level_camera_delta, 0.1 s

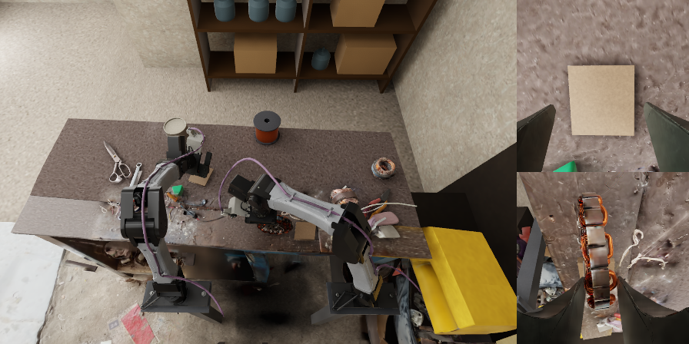R 31 873 368, -1 99 13, 7 -12 99, 30. L -263 920 616, 22 72 65, 94 2 -34, 87. Camera 995, -1 84 54, 100 2 0

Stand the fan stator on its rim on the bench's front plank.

R506508503500500496470 L500500500500500500500
